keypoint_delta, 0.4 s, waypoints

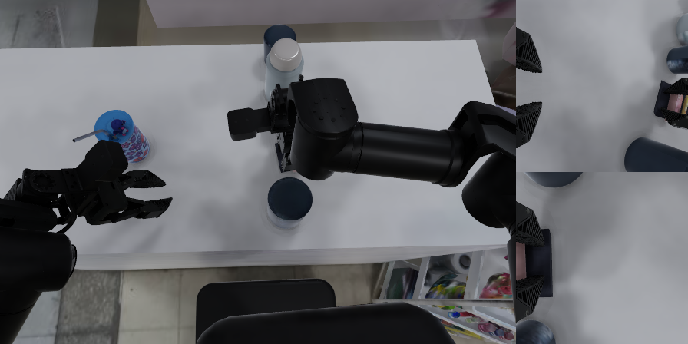R 61 700 272, -5 100 0, -15 -1 99, 32. L -195 643 169, 51 82 26, 47 -1 -88, 33. Camera 716, 0 95 32, 100 0 0

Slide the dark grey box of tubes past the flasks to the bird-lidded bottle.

R496482497499500503500500494 L519498509495504497503503491
